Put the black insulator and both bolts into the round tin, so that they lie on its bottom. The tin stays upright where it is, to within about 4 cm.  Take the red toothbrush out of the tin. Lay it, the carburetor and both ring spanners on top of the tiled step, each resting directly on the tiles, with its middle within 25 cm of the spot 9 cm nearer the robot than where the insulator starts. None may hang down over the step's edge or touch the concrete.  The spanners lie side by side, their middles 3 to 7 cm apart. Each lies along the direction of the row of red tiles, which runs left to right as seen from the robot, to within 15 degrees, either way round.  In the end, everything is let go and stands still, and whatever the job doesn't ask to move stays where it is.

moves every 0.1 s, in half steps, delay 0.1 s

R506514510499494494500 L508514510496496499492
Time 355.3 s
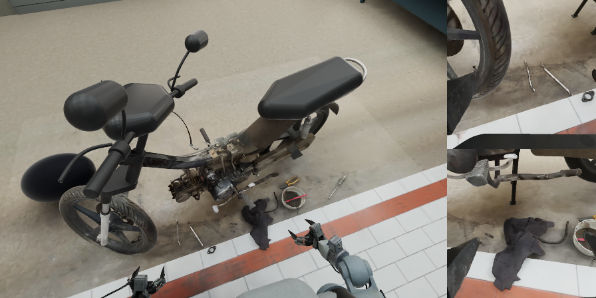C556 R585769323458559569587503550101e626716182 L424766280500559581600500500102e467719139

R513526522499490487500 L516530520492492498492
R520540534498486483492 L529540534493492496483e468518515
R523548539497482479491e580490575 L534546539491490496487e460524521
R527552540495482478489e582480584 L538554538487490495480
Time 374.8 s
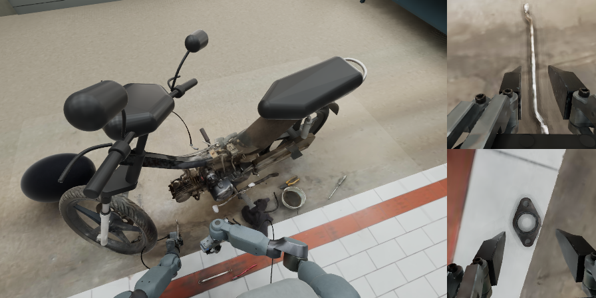C556 R484853310485598490439499579052e575753284 L427865333492577564599500512026e413735234

hold
hold
hold
hold
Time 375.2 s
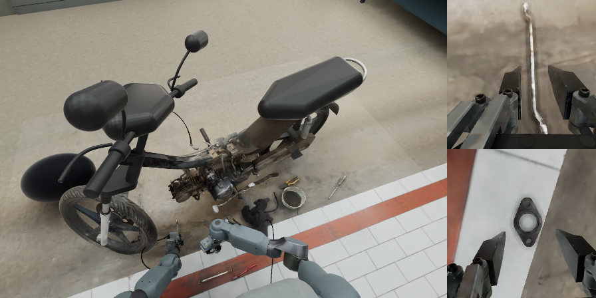C556 R484853310485598490439499579052e575752284 L428865333492577563599500512026e413735234

hold
R500514498 L499512506
R501526496 L497522512
R502524492 L496516509
R498520491 L491512510
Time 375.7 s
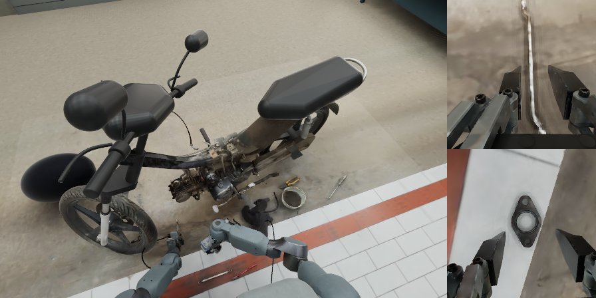C556 R485856310485598490439499580052e574753284 L428868334492577563599500512026e416737235

R494518492 L495512511
R496520491e486496505 L499510514
R498518491e490494508 L497508512
R500514500 L495506511
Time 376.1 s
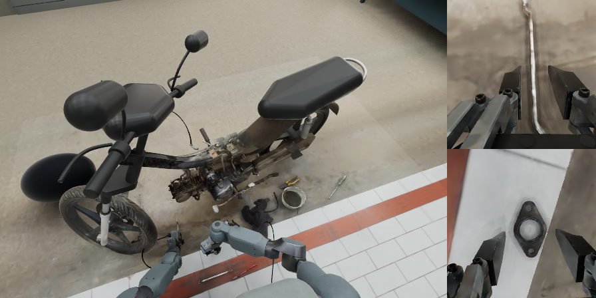C556 R484859309485598490439499580052e573753284 L427871335492577563599500512026e418739237

R498510500 L495506511
R495508497 L497504512
R497508495 L496502509
R497504495498498500489 L499504506500500500483
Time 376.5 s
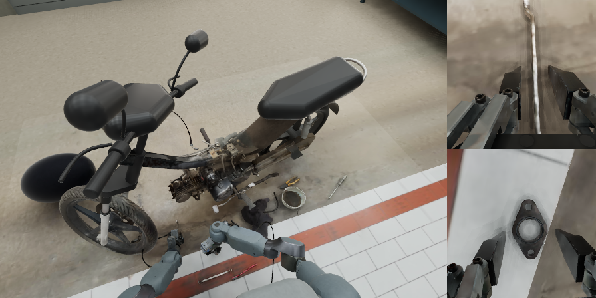C556 R484861309485598490439499580052e572752284 L427872337492577563599500512026e420740238

R497502495498498500489 L499504504500500500483
R497500497500500500492 L498504500500500500488
L494502499
R499500498500500500460e498496508 L497502497500500500490
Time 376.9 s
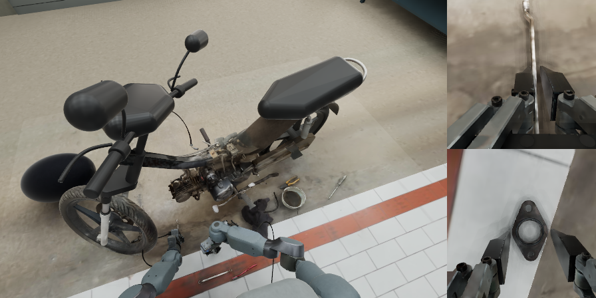C556 R484861309486598490439500579042e571752285 L427872338492577564599500512010e421740239

R500502498500500500460e498496508 L497502497500500500490
R503502503500498498467 L499502498500500500495
R503500503500500498467 L499502498500500500495
R501500502500500500467 L499502498500500500495
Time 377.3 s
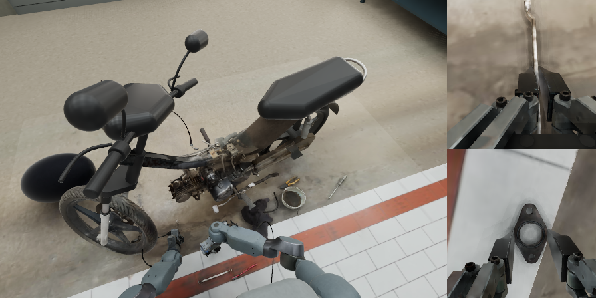C556 R484861309486598489439500579034e571752285 L427872338492577564599500512006e421740239

hold
hold
hold
hold
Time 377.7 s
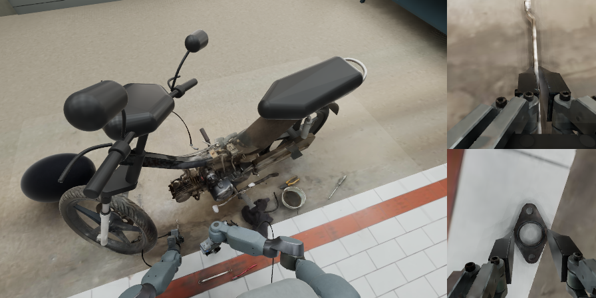C556 R483861309486598489439500579034e572752285 L427872338492576564599500512006e420740239

R502486500 L499494496
R502470500 L499486494
R505448505500502500490 L501478494
R507434506 L508472500
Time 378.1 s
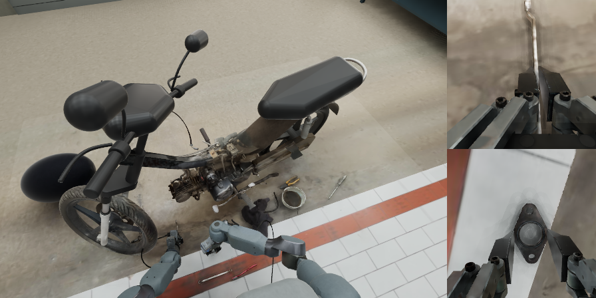C556 R485856308487598489439501580034e575751286 L426871336491577563599501513006e418738237

R531452510502512500490 L511466499
R551476509504520499490 L511460497
R568494500503524497490 L512458495
R565494497502524499490 L514458493
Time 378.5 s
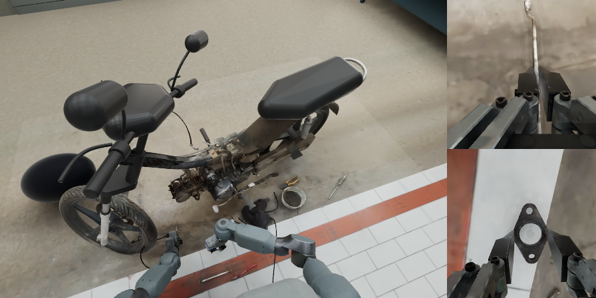C556 R496850310488599493450500587034e586751285 L426865333491577563599501513006e413735234

R564494501504524499490 L514458493
R565494502504524499490e557516446 L514456493
R566494500502524499490e544526420 L517458490502506499495
R567496496500528498490 L519462488502508499495e480482472
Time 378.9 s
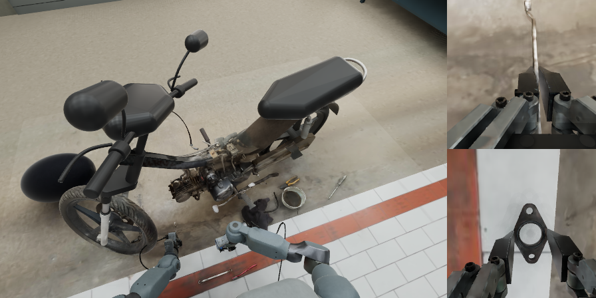C556 R510850312489599498465498594034e597754275 L427858330492577563599501512006e408730230

R566496498500528498490 L522466485500510498495e482484473
R566496500502528500490 L525468483500512498495
R568496507502528500490e511518406 L529474484502516499495
R570498507502528499490 L533480483502518499495
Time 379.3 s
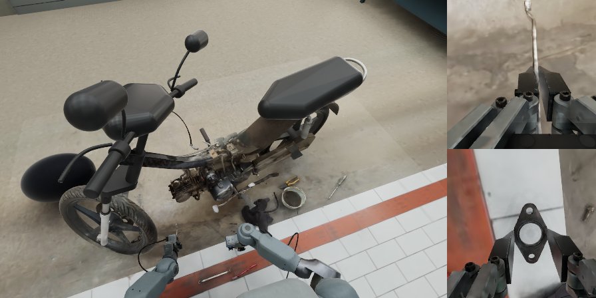C556 R525849313491600502484496599034e602758258 L430853325498577563600501503006e404726225

R564496510502528500490 L535484482502520499495
R566496514504528499490e495508429 L535486482502520499495
R569496519504528499490e489508429 L533488483500520498495
R563496513502528500490 L535488484500522498495
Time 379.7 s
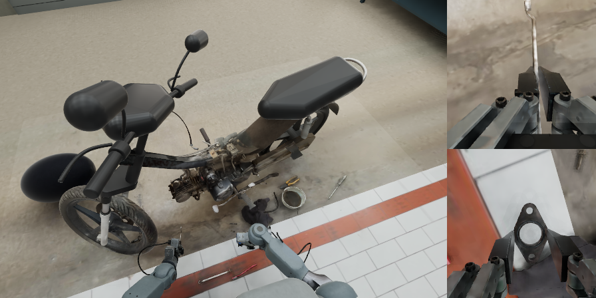C556 R539849316493600507503494600034e602759244 L437852320507577563599500489006e402723223

R567496523504528499490 L532490485502522500495
R567496527506528499490e484502455 L533492483502522500495
R566498527504528501490e478504457 L533490483502522499495
R566498527504528501490 L531490485502520499495
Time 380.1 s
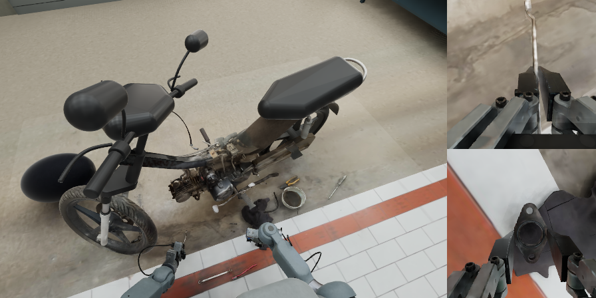C556 R553849320495599511522491597034e601760236 L443851315517577561596500473006e400721222

R566496533506528501490 L531492485502520499495
R564498532506528501490 L535490484502522499495e496496491
R561498536506528501490e465508483 L533490483500522498495e497496489
R561498536504528501490e461508490 L533492483500520498495
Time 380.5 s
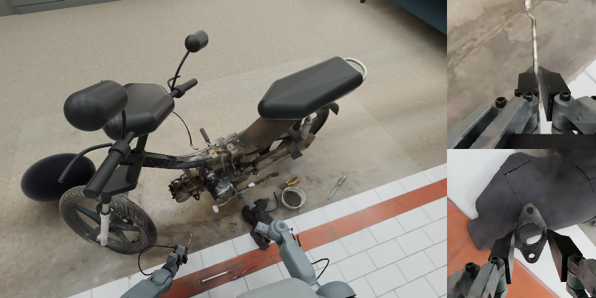C556 R566848328497599516541486590034e598760233 L449851310526577558591500458006e399720221

R561498538504528501490 L531490485502520500495
R562498542506526501490 L533492483502522499495
R559498544506526501490 L533490483502522499495
R559500544506526501490e466508514 L529492484502520500495
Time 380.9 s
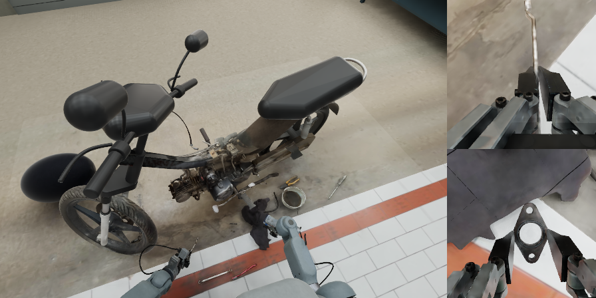C556 R578848336500598520557484581034e592761233 L455850306535577553584500445006e399719221

R554498546505526503490 L531492483500520498495
R554498546505526503490 L535490484500522498495
R553498550507526504490 L531490485502522499495
R549500551507526504490 L531490485502522499495
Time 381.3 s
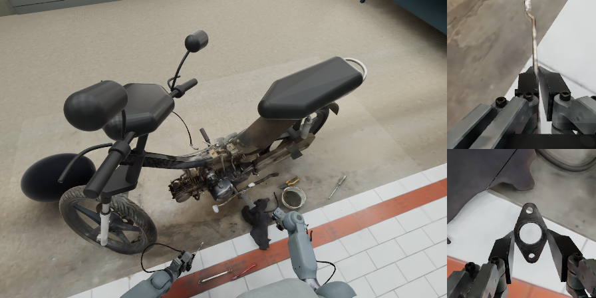C556 R589847345502597524570481569034e588763238 L461850301543577547574500433006e398718222

R549500551505524503490 L531492483502522500495
R547498553505524503490 L531492485502520500495
R548498555505524503490 L535490484500522498495
R544500556507524506490 L535490484500522498495
